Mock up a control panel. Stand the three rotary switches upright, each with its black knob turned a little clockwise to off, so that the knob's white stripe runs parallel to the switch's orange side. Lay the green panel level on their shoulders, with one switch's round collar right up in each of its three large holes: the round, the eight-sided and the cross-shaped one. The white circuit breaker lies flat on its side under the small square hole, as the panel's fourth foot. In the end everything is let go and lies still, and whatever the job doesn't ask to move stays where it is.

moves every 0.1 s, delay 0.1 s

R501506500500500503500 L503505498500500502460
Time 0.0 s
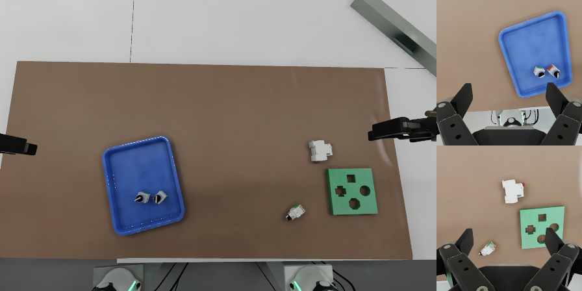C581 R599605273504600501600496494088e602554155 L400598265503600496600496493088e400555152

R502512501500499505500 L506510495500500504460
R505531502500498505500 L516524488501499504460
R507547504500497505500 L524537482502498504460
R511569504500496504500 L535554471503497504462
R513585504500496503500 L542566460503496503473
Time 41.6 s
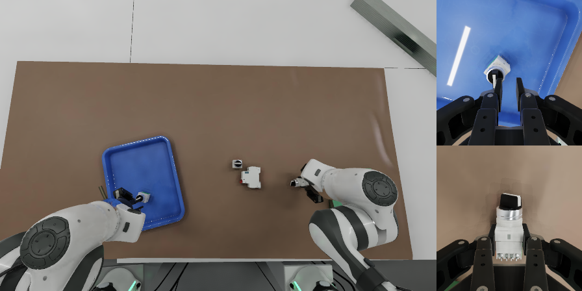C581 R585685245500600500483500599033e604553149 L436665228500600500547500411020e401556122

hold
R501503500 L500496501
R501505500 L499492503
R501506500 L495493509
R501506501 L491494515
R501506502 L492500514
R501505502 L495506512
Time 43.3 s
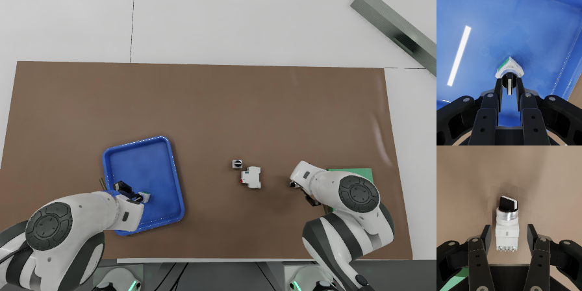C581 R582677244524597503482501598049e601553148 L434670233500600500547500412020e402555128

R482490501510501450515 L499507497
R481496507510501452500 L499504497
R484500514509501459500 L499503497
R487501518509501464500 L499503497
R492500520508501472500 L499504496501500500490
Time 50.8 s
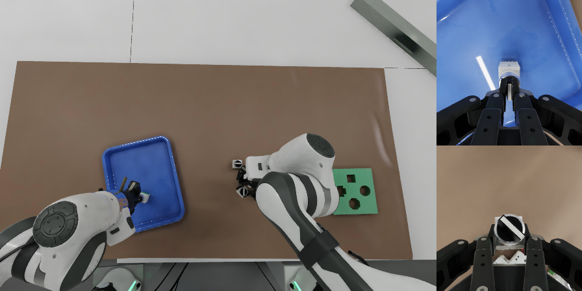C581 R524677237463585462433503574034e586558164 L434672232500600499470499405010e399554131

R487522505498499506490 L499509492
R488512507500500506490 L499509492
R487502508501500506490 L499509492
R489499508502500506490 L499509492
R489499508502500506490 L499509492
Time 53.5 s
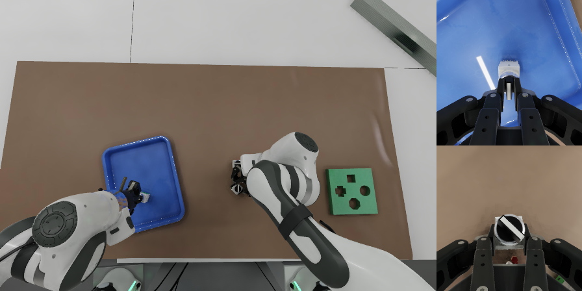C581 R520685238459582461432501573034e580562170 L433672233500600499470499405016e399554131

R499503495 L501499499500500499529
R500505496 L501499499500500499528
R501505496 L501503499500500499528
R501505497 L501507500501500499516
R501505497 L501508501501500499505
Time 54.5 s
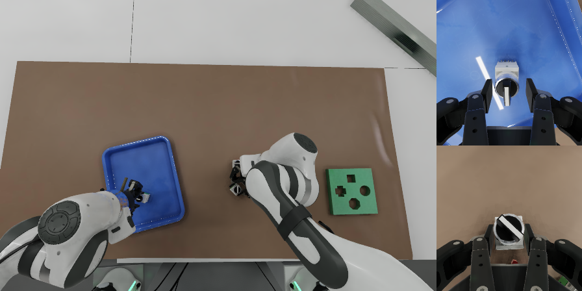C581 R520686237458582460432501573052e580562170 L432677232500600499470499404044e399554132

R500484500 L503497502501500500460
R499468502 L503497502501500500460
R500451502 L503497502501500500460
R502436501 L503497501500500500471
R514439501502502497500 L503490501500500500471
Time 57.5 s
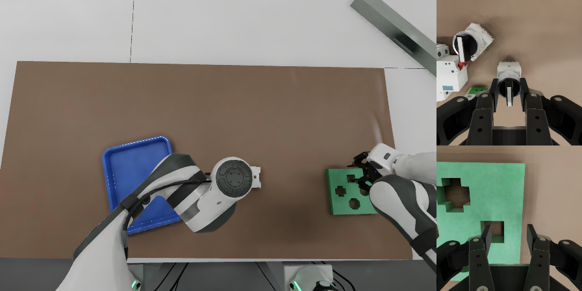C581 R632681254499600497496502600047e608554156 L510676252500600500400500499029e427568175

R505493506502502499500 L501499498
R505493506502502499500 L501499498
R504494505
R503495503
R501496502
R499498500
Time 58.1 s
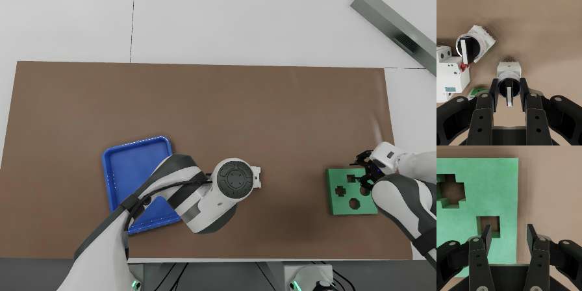C581 R634680255500600499499501600047e608554156 L511675251500600500400500500029e427568175

R499499499
hold
hold
R501499498
R501499498
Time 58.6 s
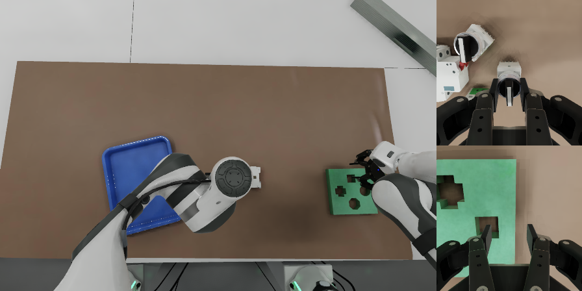C581 R633680256500600499499501600047e608554156 L510675251500600500400500500029e427568175

hold
hold
hold
hold
R499500498
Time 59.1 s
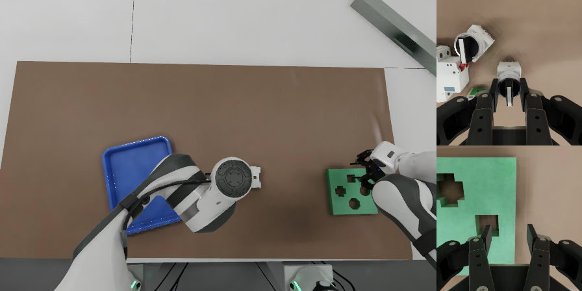C581 R634679256500600499498501600047e608554156 L510675251500600500400500500029e427568175

R499501498
R499501498
R499501498 L500501500
L500503500
L500505500
L500506500
L500505500
L500503501
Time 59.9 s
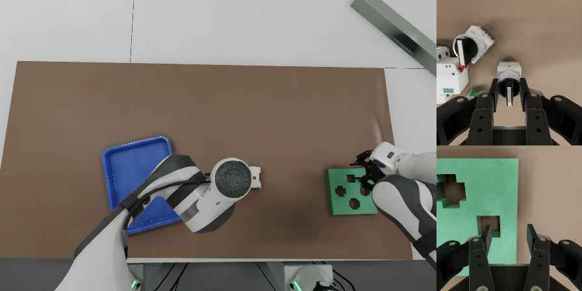C581 R634679255500600499498501600047e608554155 L510676251501600500400501500029e427568175

L500502501500500500515
L500502502500500500515
L500500502500500500515
L500498502500500501510
L500484501500499501500
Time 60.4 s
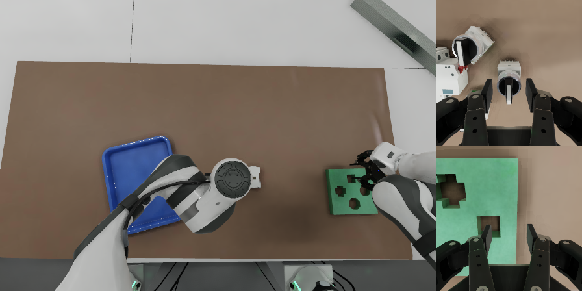C581 R634679255500600499498501600047e608554155 L510677251501600500400501500044e427567174

L500469501500498501500
L501458498500490501500
L502453494499481501500
L505462487498467501500
L508475482497456500500
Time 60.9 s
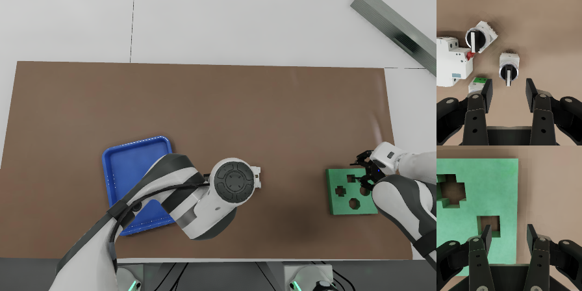C581 R634679255500600499498501600047e608554155 L510665252500600502401501485044e425566171

L512488477497446500500
L513496476497439500500
L511500475497435500476
L509500474497433500476
L507499474497433500476
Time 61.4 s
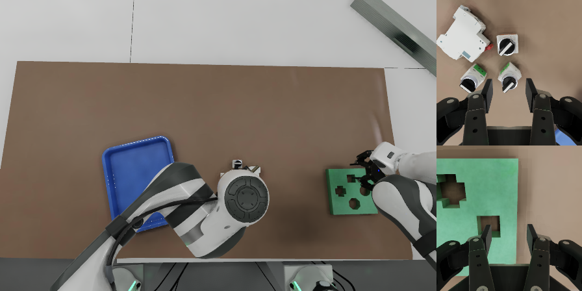C581 R634679255500600499498501600047e608554155 L514662245500600502439502421029e425564168

L506498474497433500491
L506497473498433500500
L506497473498433500500
L506497473498432500500
L506498474498432499500
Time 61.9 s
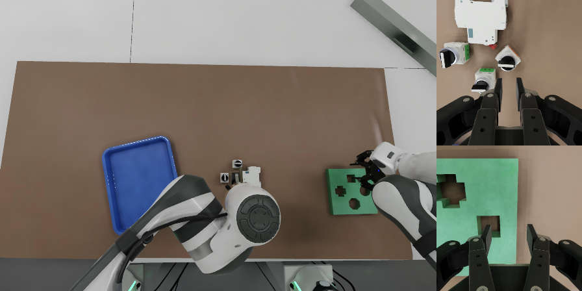C581 R634679255500600499498501600047e608554155 L518662236500600501521501402020e426563165

L506498474498433499500
L506498475498434499500
L506498477498439499500
L506498478498443499500
L505499481498451499500
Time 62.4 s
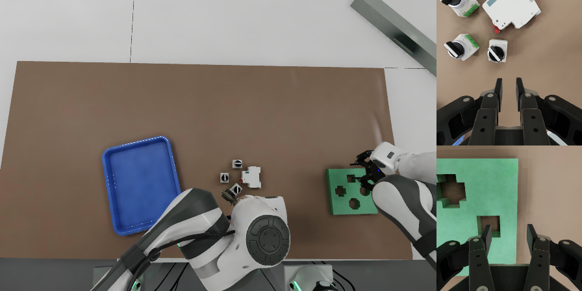C581 R634679255500600499498501600047e608554155 L521662228500600501586500449020e426562162

L504499483499457500500
L503501486499467500500
L502504488499474499500
L501507491499482499500
L500509493499488499500
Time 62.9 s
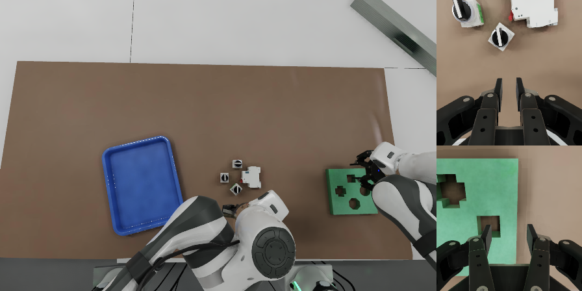C581 R634679255500600499498501600047e608554155 L522663225500600501599500487020e427562161

L500506494499493500500
L501503495499495500500
L502501495499496500500
L502500495499497499500
L502500495499497499500
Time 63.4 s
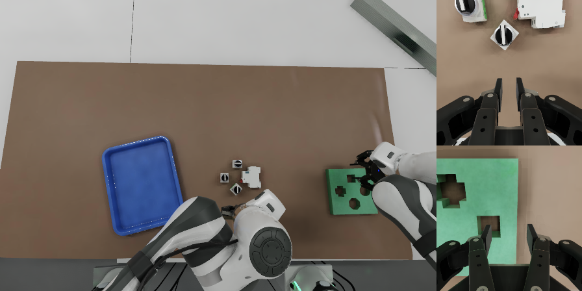C581 R633679255500600499498501600047e608554155 L522665224500600501600500491020e427562161

L502500495499497500500
L501500496
L501500497
L500500498
hold
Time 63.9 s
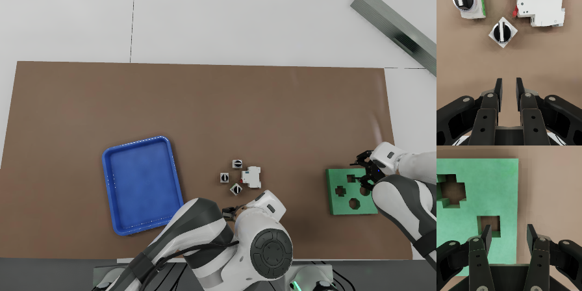C581 R633679255500600499498501600047e608554155 L522665223500600500600500494020e427562160

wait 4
L499495501
L499491502
L499489514499499500500
L499488525499498500500
L499492537499497500500
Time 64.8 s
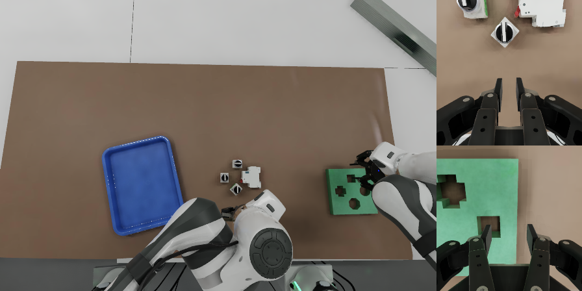C581 R633679255500600499498501600047e608554155 L521663225500600500600500495020e427562161

L500497544499497500500
L503510540
L506522533499500500500
L508523522
L510519515
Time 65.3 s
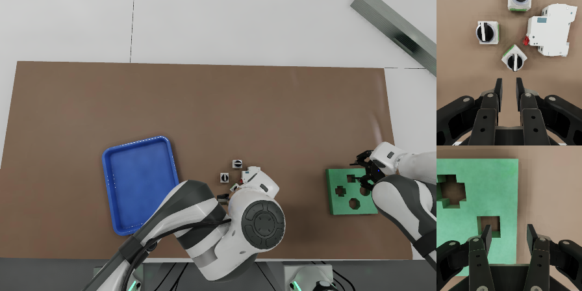C581 R633679255500600499498501600047e608554155 L519664235499600500600501501020e428563164

L510511512
L510505511
L509505511500503499500
L509507511500503499500
L509513511
L509518511
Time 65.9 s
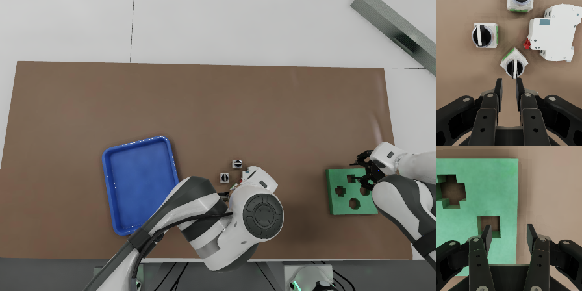C581 R633679255500600499498501600047e608554155 L519667236499600499600501501020e430565166

L509519511501503498500
L508518511501503498500
L507514510501503499500
L505510508
L504507508
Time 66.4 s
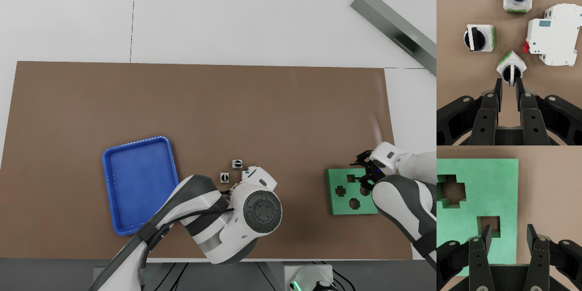C581 R633679255500600499498501600047e608554155 L520671236499600499600501501020e431566167

L505505508501503499500
L505505508501503499490
L505506508501503499490
L503508507500502499490
L502508506
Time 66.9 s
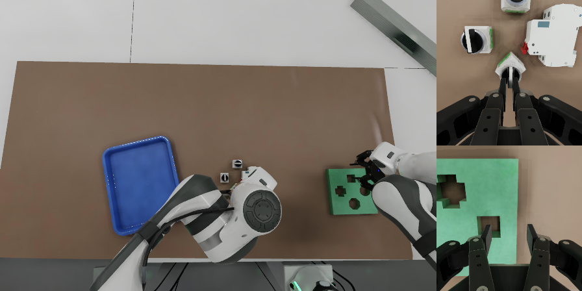C581 R633679255500600499498501600047e608554155 L521672237500600500600500500009e432566167

L500509503499501501500
L499509500
L498510498498503502500
L498511498498504502500
L498511498498522502500
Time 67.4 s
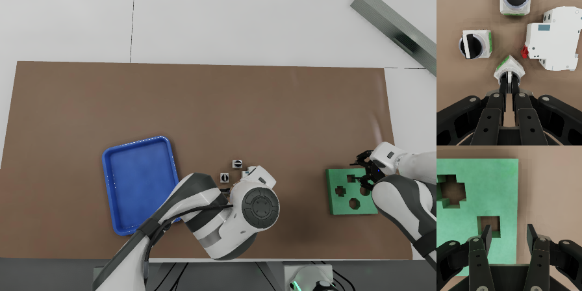C581 R633679255500600499498501600047e608554155 L520673238500600499600500498009e432567168

L498511498498540502500
L498511498498554501500
L498511498498560501500
L498511498499548502500
L498511497499534502500
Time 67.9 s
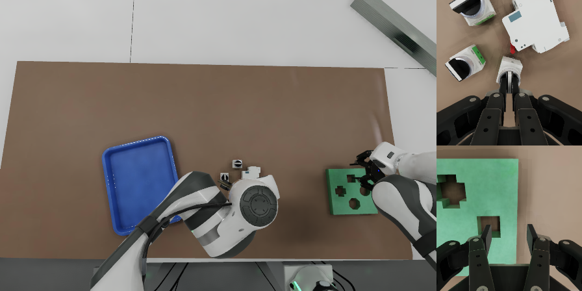C581 R633679255500600499498501600047e608554155 L520673238501600498581499441010e431567169

L499511497499519503500
L499511497499510503500
L500508498500505502500
L501504499
L503501500500502501506
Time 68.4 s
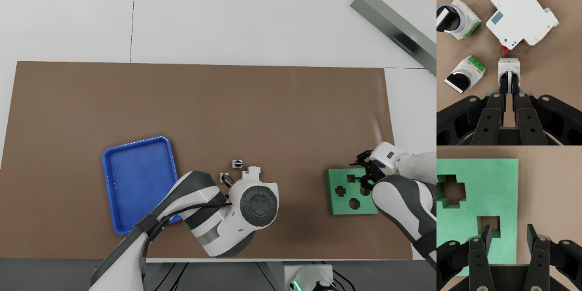C581 R633679255500600499498501600047e608554155 L520673238500600499571499429010e431567170

L504497501501501500506
L503496502501501500506
L502496503
L499491503
L496486503
L481477503
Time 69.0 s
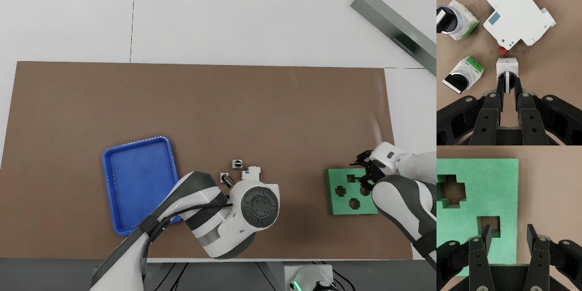C581 R633679255500600499498501600047e608554155 L521673238501600499570499429016e430566169

L466469501
L440462498
L419458493
L402457488
L392457485
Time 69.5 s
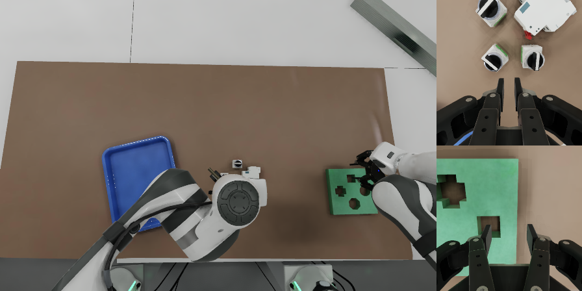C581 R633679255500600499498501600047e608554155 L504662243500600500570500428016e421561162

L391460483
L396463481
L409468481
L422473481
L439479483
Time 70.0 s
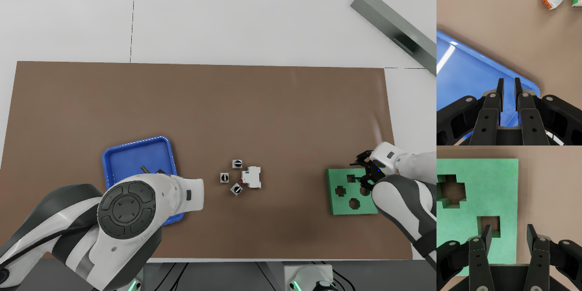C581 R633679255500600499498501600047e608554155 L466648242500600501570501428016e405555145

L451483484
L466488486
L476492488
L485495489
L491497489
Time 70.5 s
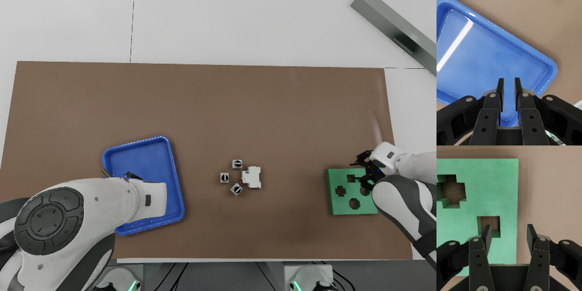C581 R633679255500600499498501600047e608554155 L454644241500600501570500429016e399554137

L494497490
L495497490
L495497490
L495497490
L495496491
L497497494
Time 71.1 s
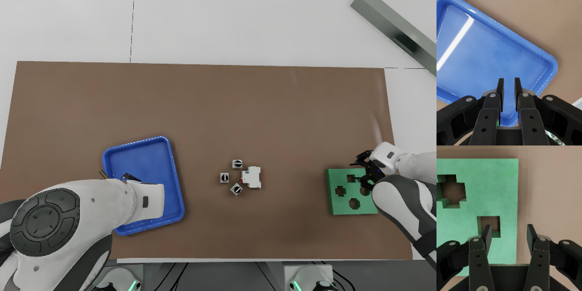C581 R633679255500600499498501600047e608554155 L453644239500600500570500428016e398554135

L498498496
hold
hold
hold
L501501502
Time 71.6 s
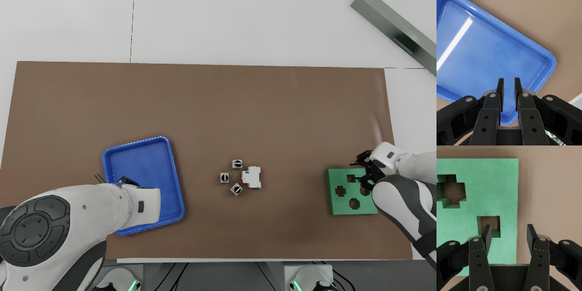C581 R633680255500600499498501600047e608554156 L452643238501600500570500428016e397554133

L501501502
L501501502
L501500502
L501500502
L501500502
L501500502
R500502500 L501500502
R500505500 L501500502
R500512500 L501500502
R500519499 L501500502
R500523500 L501500502
R499526501 L501500502
R498523502 L501500502
R498519502 L501500502
R498513502 L501500502
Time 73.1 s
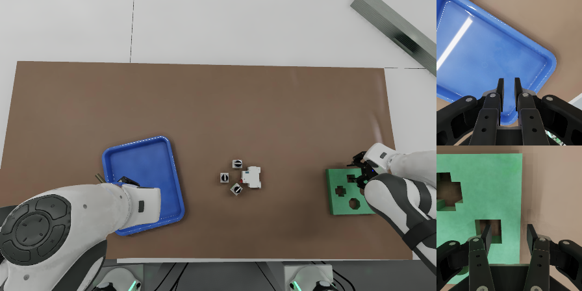C581 R634686254502600497499503600047e606555159 L452644238500600500570499428016e397554134

R497509502503499502500 L501500502
R497506502503499502500
R496505502503499502500
R496506502503499502500
R497506501503499502500
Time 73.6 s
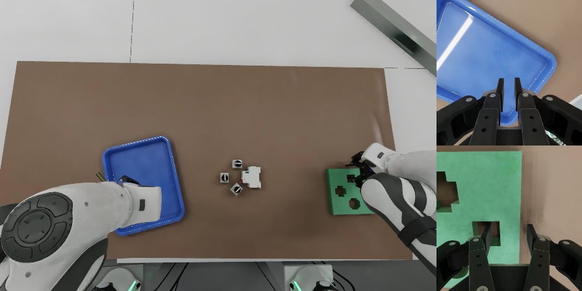C581 R634686255502600498499502600047e606555161 L452644239500600500570499428016e397554134

R497505500502499502460
R498504500501500502460
R499501500500500501460
R501500501500500500471
R498489501500501500474
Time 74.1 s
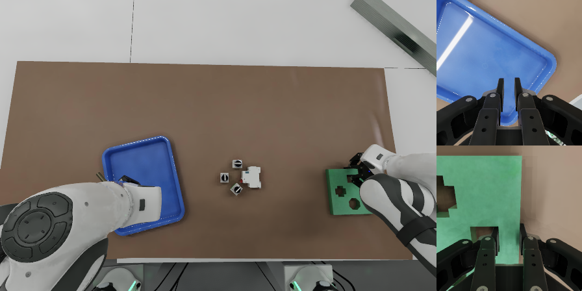C581 R633688255500600499498501600027e606555160 L452644239500600500570499428016e397554134

R495479500500503500474
R482458500500510500474
R468438498500516500490
R446429495499525500490
R431428491500532500490
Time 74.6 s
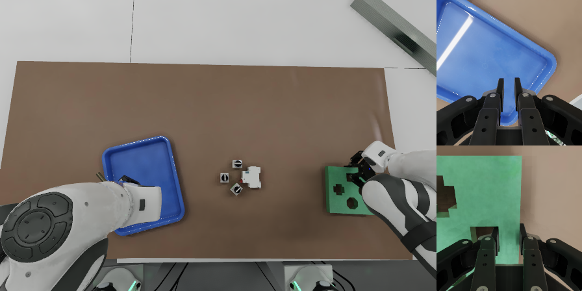C581 R626679257499600499512501599027e607554155 L452644239500600500570499428016e397554134

R421444488500539499490
R418460486499543498490
R418477485498545497490
R418488486498546496490
R418493486498546496490
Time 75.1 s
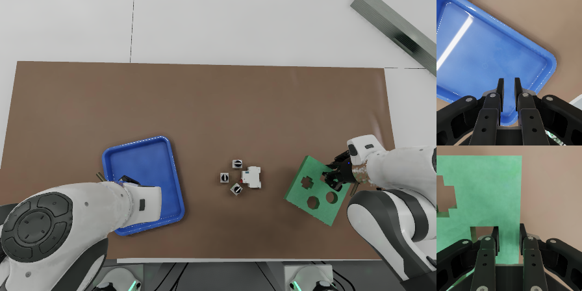C581 R591665255497600501562501579027e607552145 L452644239500600500570499428016e397554134

R417494487498546497490
R420495490498546498490
R421495493498545499490
R429494498498541499490
R436494501498537499490
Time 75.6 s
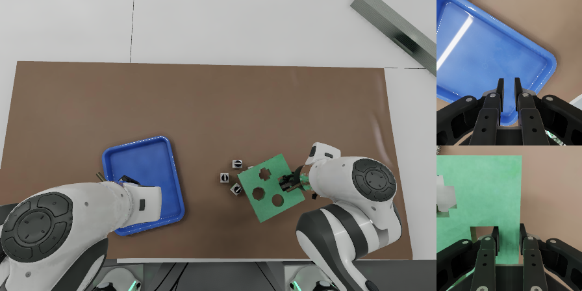C581 R559665250498600501594501533027e601552147 L452644239500600500570499428016e397554134

R447494502498531498490
R456494502498526498490
R468493502498520498490
R477492502499515499490
R488493502499510499490
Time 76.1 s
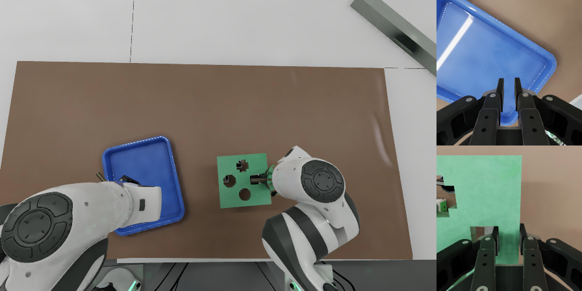C581 R542666250499600501600501504026e595553152 L452644239500600500570499428016e397554134

R494494501499507499490
R498496501499505499490
R498498501499504499490
R498499501499503499490
R498499501499503499490
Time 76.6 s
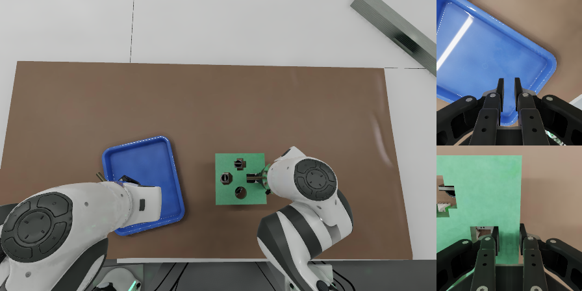C581 R541667250499600500600501501026e594554153 L452644239500600500570499428016e397554134

R498497502
R498496502
R497494502
R497493503
R497493503
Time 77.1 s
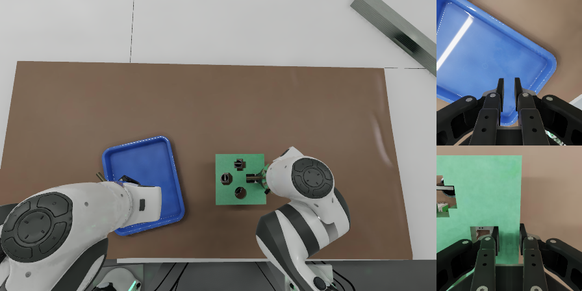C581 R541668250499600499600501500026e593554154 L452644239500600500570499428016e397554134

R497493503
R498494502
R499495501
R500497499
R501499499
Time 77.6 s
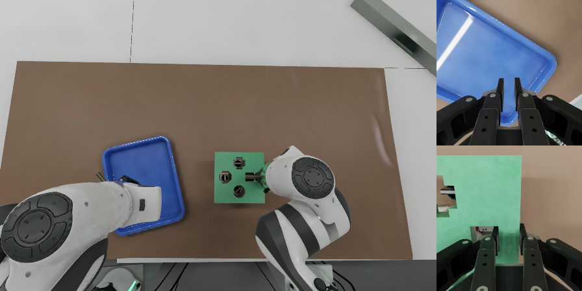C581 R540667251499600500600501498026e593554154 L452644239500600500570499428016e397554134

R502500499
R503500500
R503500500
R502500501
hold
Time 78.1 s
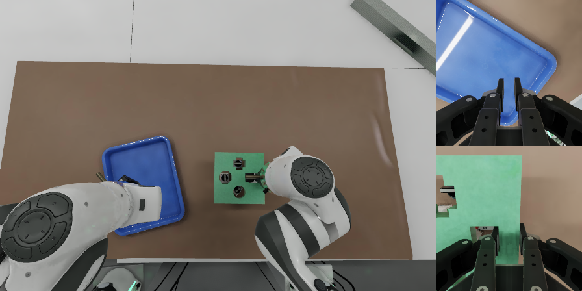C581 R541667250499600499600501498026e593554154 L452644239500600500570499428016e397554134

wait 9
R501501502
R502502502
R502505502
R501507502
R501509502
R500511502
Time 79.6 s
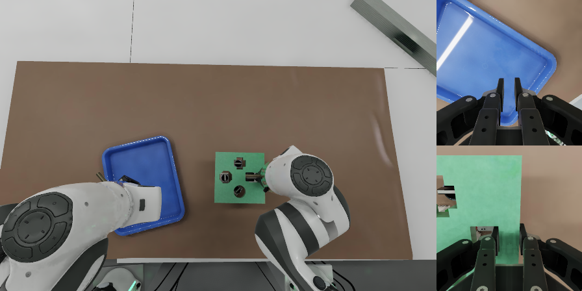C581 R541668250500600498600500497026e593554155 L452644239500600500570499428016e397554134

R500510502
R499510503
R499508503
R499508503503499501490
R499507503503499501490
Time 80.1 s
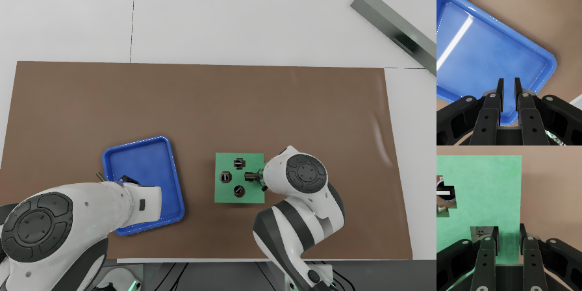C581 R541671250501600497600499497026e592555156 L452644239500600500570499428016e397554134

R499507502503499501490
R500508501
R500508501
R500508500
R500508500
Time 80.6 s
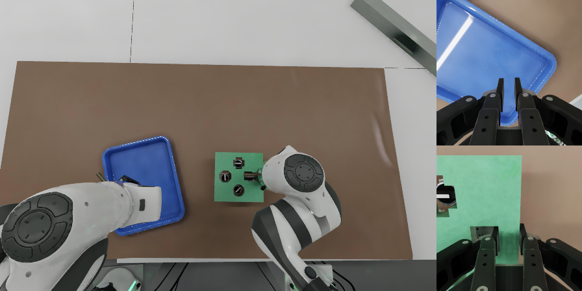C581 R541672251501600498600499497026e591555157 L452644239500600500570499428016e397554134

R501507500
R501507500
R501506500
R501505500
R501504500
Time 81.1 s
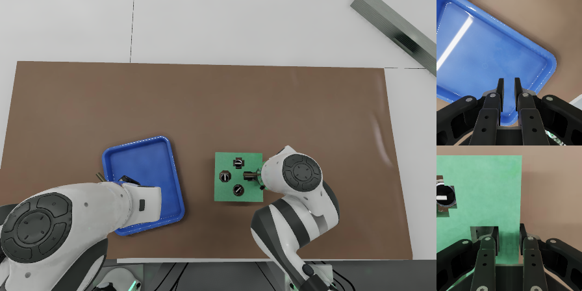C581 R541674251501600498600499497026e591555157 L452644239500600500570499428016e397554134

R501503500
R501503499
R501501498
R501499498
R501497498
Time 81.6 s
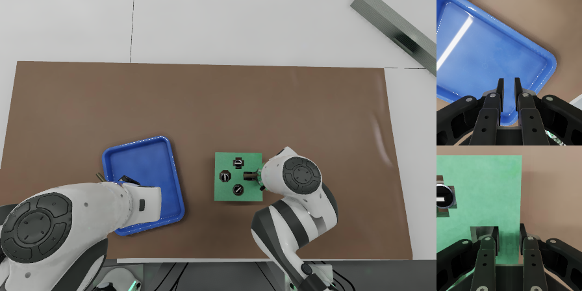C581 R541676251500600500600500498026e591555157 L452644239500600500570499428016e397554134

R500496498
R500496498
R500497498
R501498498
R501499498
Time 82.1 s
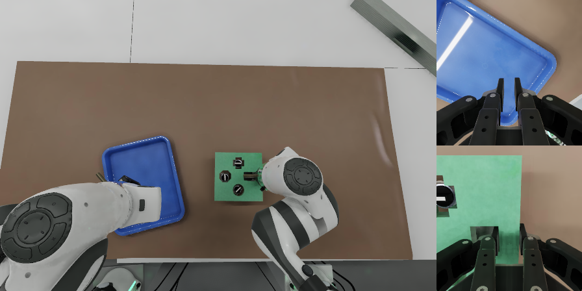C581 R541675251500600500600500498026e591555157 L452644239500600500570499428016e397554134

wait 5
R500501500
R500502500
R500505500
R500508501
R500509501
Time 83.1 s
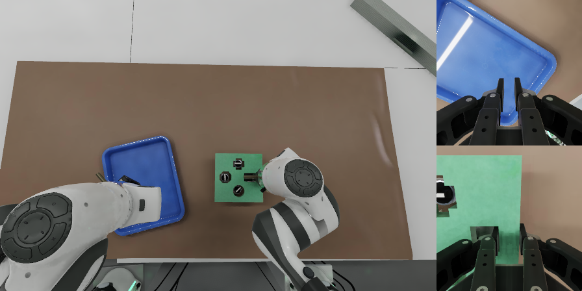C581 R541675250500600500600500498026e591555157 L452644239501600500570499428016e397554134

R499510502
R499509503
R499508504
R499507504
R498506504
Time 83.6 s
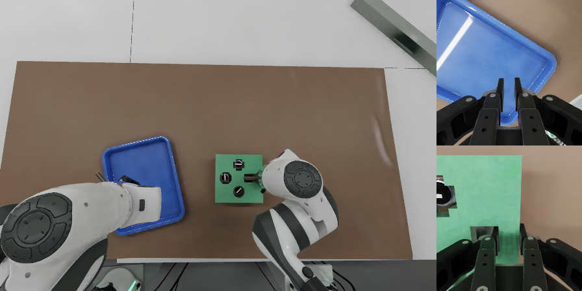C581 R541676250500600500600500498026e591555157 L452644239501600500570499428016e397554134

R498506504500500500514
R498505504499500500514
R498502503499500500514
R498499503500500500507
R498489503
